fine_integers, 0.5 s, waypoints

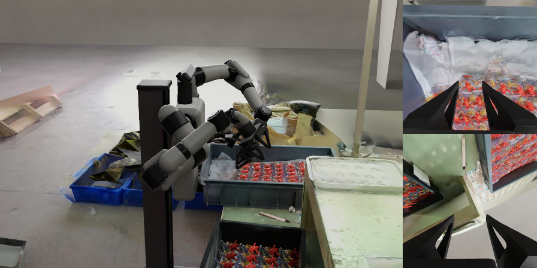R 353 -236 307, 62 4 -78, 36 87 33, 65. L 251 52 126, -45 -1 -89, -3 100 0, 46. Base. Camera 288 -1860 963, -10 93 -34, 99 10 0
35302,-23602,30713,6043,24104,2643,6505,25105,5175,12629,467,-26730,66,4557,0,0,0

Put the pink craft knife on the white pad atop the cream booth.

36970,-22402,26044,6148,25794,2123,5296,23836,7029,17661,522,-26897,99,4597,0,0,-10
